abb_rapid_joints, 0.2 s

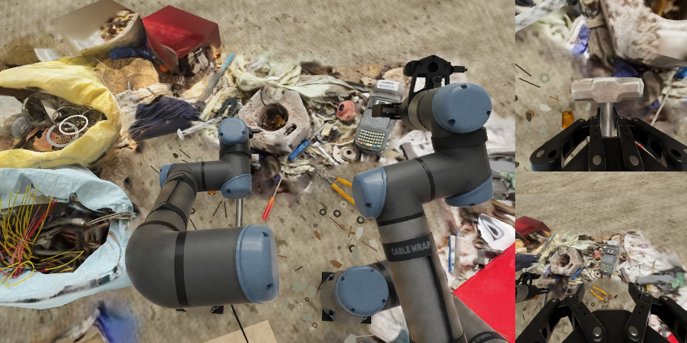R joints -71 -53 -113 -77 81 17, 374 -266 420, 48 0 -88, -1 -100 0, 88. L joints -83 -86 -142 -42 90 5, 350 121 40, 1 0 -100, 5 -100 0, 26. Camera -105 10 1211, 37 5 -93, 6 -100 -2
T_ROB_R: MoveAbsJ [-71.3,-52.9,-112.6,-76.8,81.5,16.6], vmax, fine, tool0;
T_ROB_R: g_MoveTo 87.6;
T_ROB_L: MoveAbsJ [-82.5,-85.8,-141.7,-42.5,90.0,4.5], vmax, fine, tool0;
T_ROB_L: g_MoveTo 26.4;

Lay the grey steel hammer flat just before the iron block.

T_ROB_L: MoveAbsJ [-85.1,-86.4,-142.3,-41.4,90.0,4.5], vmax, fine, tool0;
T_ROB_L: g_MoveTo 0.0;
